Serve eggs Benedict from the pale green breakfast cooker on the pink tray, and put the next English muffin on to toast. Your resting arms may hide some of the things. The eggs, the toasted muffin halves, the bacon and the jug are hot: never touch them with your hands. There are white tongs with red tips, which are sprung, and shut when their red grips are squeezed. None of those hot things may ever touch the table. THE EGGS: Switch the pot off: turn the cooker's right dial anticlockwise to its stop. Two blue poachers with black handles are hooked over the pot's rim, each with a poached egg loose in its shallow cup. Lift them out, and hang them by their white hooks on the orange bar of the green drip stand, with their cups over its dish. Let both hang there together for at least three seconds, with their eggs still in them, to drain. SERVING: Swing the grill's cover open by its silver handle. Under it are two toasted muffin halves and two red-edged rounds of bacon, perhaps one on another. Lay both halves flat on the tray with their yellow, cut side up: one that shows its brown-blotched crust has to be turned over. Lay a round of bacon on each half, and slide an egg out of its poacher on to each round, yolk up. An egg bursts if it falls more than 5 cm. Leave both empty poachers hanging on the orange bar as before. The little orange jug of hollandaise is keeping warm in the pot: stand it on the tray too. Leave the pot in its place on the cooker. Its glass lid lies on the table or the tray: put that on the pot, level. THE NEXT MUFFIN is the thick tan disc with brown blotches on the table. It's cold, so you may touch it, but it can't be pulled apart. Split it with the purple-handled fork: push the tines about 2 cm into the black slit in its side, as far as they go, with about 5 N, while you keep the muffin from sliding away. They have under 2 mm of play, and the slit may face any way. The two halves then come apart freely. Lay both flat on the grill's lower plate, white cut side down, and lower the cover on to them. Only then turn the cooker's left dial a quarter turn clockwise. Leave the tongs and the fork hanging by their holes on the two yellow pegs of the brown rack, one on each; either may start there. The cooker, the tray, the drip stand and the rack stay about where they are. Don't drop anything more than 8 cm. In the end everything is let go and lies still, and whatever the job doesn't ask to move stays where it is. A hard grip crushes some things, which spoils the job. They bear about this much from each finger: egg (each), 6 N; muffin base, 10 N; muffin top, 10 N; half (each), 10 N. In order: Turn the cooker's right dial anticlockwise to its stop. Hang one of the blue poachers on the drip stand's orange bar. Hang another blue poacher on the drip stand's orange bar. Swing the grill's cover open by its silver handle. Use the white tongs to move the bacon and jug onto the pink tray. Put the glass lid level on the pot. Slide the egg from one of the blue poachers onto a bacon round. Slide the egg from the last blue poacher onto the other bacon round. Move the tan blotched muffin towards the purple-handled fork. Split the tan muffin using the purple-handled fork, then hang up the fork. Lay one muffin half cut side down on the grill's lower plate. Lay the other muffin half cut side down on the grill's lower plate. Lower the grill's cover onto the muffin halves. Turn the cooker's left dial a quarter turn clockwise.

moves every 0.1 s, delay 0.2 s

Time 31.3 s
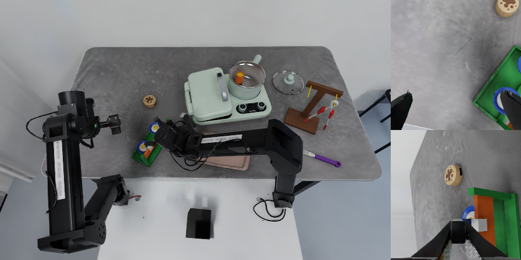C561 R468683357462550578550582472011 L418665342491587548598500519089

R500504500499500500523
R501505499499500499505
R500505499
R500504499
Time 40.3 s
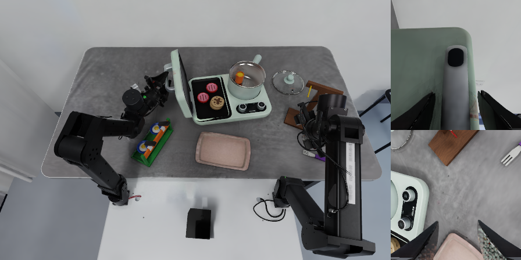C561 R588665339511587548532543416039 L473663400553492584486401499045

L501499499
hold
hold
hold
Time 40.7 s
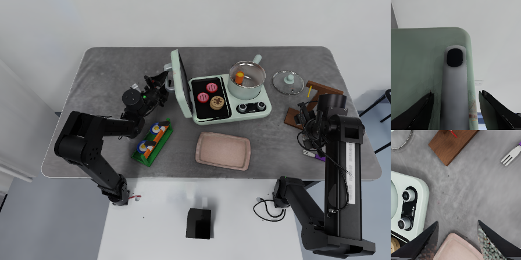C561 R588665339511587548532543416039 L473663400554491584486401499045

hold
hold
R505500502502507503526 L492501492
R509500504503514507526 L484503484
R513502506505521511515 L480502481
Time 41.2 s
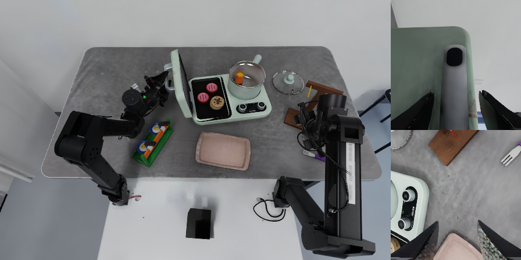C561 R589665339512587549530543415050 L472663399554492584486401499045

R514505506506525514500 L481501482
R516509507506527514500 L482501481496499503500
R517510507507528515500 L483500480491497506500
R517510508507528515500 L482502479488496509500
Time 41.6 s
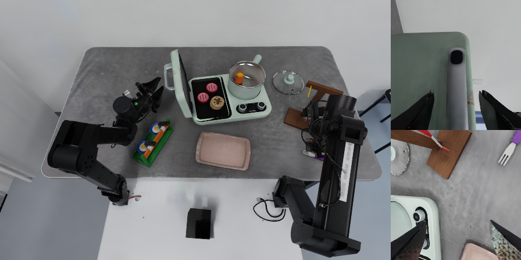C561 R594666341515585550503551414064 L465664393553492584487401500045

R517510509507528515500 L481509479485496511500
R515509510507528516500 L480511479484495512500
R514508511507529516500 L480509478484496512500
R513507512508528517500 L478508477484495512500
